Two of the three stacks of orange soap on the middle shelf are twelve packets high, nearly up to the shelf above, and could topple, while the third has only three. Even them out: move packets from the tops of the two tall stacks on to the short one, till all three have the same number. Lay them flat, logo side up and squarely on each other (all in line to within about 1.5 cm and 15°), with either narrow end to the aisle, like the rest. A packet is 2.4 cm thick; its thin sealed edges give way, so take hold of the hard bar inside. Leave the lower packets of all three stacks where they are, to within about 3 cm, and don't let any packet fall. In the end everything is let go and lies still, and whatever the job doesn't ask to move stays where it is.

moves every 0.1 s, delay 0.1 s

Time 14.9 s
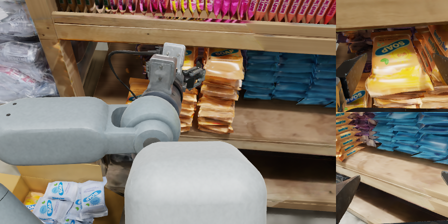C550 R613670370459526587591503542101e610691229 L505630404521533592597499478082e401599326

hold
L499506505500498499508
L499512509500496499508
L499518510499495501506
L499516509499495501500
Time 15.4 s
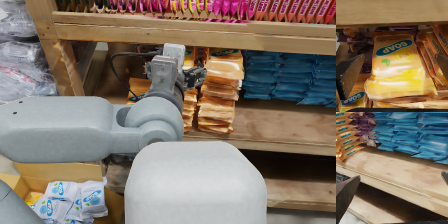C550 R613670370459526587591503542101e610691229 L504633406517533593598498482089e403598328

L499511507499497500500
L499508506500498500500
L499508505500497500500
L499507503
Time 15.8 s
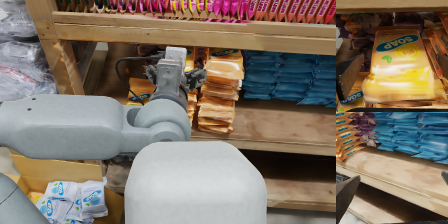C550 R613670370459526587591503542101e610691229 L504637409513533594599498486089e406597331

L500503502500500500460
L500501501500500500460
L500502500499500500470
L500502500499500500484
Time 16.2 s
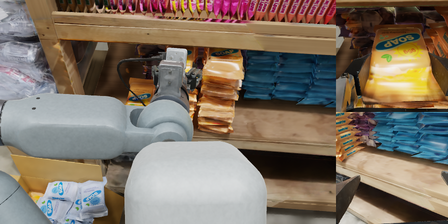C550 R613670370459526587591503542101e610691229 L504637409513533594599498487067e407597331

L500502500500500500484
L500501500500500500484
L500495500
L500489500
L500490500
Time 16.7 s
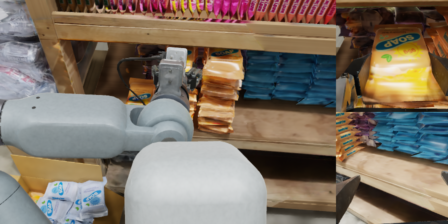C550 R613670370459526587591503542101e610691229 L504637409513534593599499487067e407597331

L500491500
L500495500
L500495500
L500495500
L500495500
L501496500
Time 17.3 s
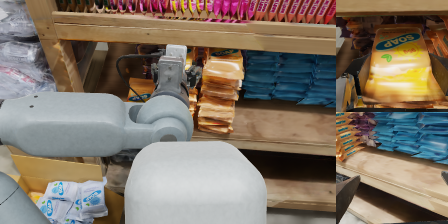C550 R613670370459526587591503542101e610691229 L504635409513533593599498487067e407597331

L500498500
L500498500
hold
hold
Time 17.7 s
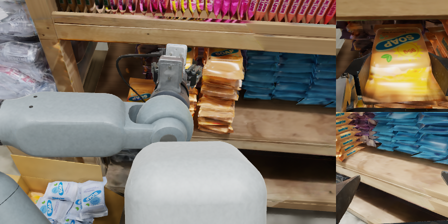C550 R613670370459526587591503542101e610691229 L504634409513533594599498487067e405597330

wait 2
L489498502
L477496504
L469498505
L466501506
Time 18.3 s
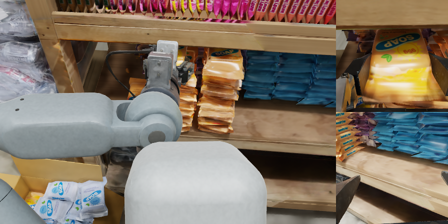C550 R613670370459526587591503542101e610691229 L496633411513533594599498487067e399601327

L468502505
L471512505
L473522505
L484521502
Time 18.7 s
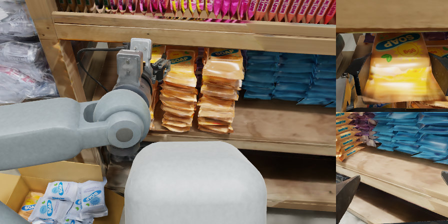C550 R613670370459526587591503542101e610691229 L483635413513532594599498487067e388609322

L492526501
L494532502
L491543502
L495530500
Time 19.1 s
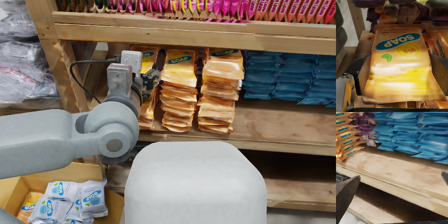C550 R613670370459526587591503542101e610691229 L480645414513531594599498487067e384614322

L496530500e496506499
L496533501e496507500
L494541500498501501490
L497531499
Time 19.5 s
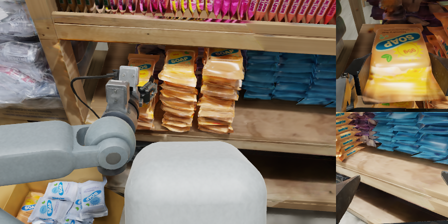C550 R613670370459526587591503542101e610691229 L478657415513532594599499486067e383618323

L498526499
L500523500
L500524499
L501520498
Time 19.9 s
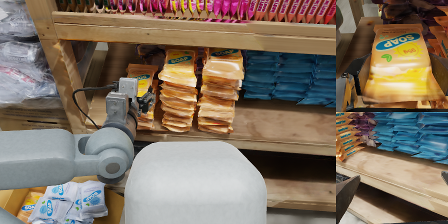C550 R613670370459526587591503542101e610691229 L477665415513532594599499486067e382620325

L500516498
L500512499e501497500
L500510499e502496499
L501508499
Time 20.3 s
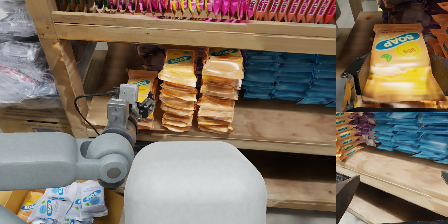C550 R613670370459526587591503542101e610691229 L477669415513533594599499486067e383621326

L501508499
L501509499
L500509499
L500509498
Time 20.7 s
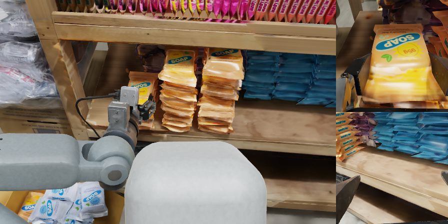C550 R613670370459526587591503542101e610691229 L477671415514532594599499486067e383620327

L500507498499500500522
L501505499499500500522
L501504499499501500518
L500504499499500500505e501496498
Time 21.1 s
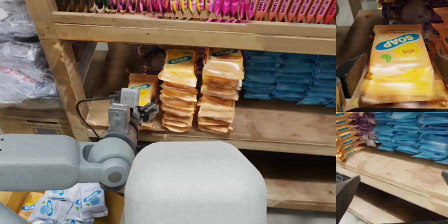C550 R613670370459526587591503542101e610691229 L477672415514533593599499486087e384620327

L499503499e502496498
L500502499
L500502500
hold
